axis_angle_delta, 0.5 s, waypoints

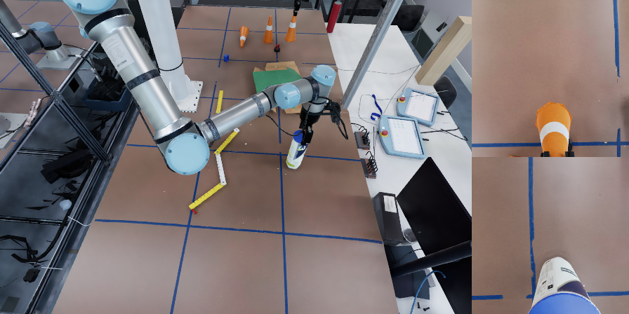R 654 -459 213, 0 0 -100, -2 -100 0, 87. L 691 557 250, 0 1 -100, -2 -100 -1, 21. Camera 421 -1128 995, -4 57 -82, 100 7 0

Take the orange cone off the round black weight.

right position: 0.0 0.0 0.0; rotation: -0.06 -0.81 -0.58 0.1; gripper: 8.8
left position: 3.3 1.0 -6.2; rotation: -0.57 -0.63 -0.52 0.1; gripper: 0.0
